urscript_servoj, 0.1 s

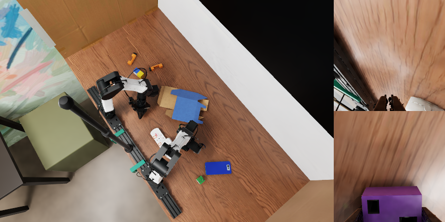R joints 18 103 56 -41 13 87, 294 -197 17, 8 -23 -97, -93 -36 0, 38. L joints -13 100 51 -67 35 -94, 151 119 61, -49 -46 -74, 86 -13 -49, 0. Camera 56 -272 1349, 19 24 -95, 81 -59 1
servoj([0.3201, 1.7994, 0.9704, -0.7222, 0.2278, 1.5179]) # right
rq_move(154) # right
servoj([-0.2292, 1.7537, 0.8872, -1.1667, 0.6050, -1.6397]) # left
rq_move(255) # left

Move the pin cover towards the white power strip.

servoj([0.3159, 1.8020, 0.9622, -0.7149, 0.2444, 1.5139]) # right
rq_move(83) # right
